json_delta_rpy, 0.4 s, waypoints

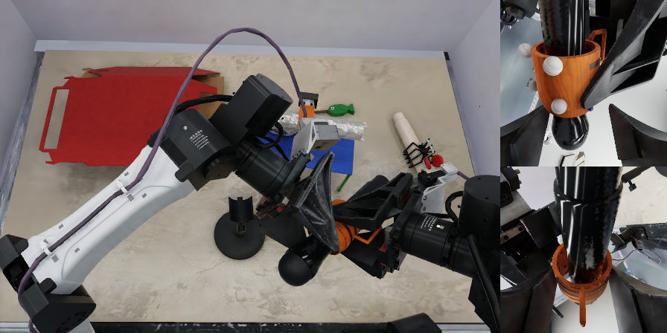R 160 -127 337, 47 74 -47, -47 -24 -85, 60. L 133 -95 355, -52 -80 -31, -7 -33 94, 70. Camera 13 10 862, 41 -3 -91, 0 -100 3

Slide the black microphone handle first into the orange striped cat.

{"right": {"grip": 0.47}, "left": {"position": {"x": 26.2, "y": 30.6, "z": 2.3}, "rotation": {"roll": 1.6, "pitch": -1.6, "yaw": 6.5}, "grip": 1.00}}
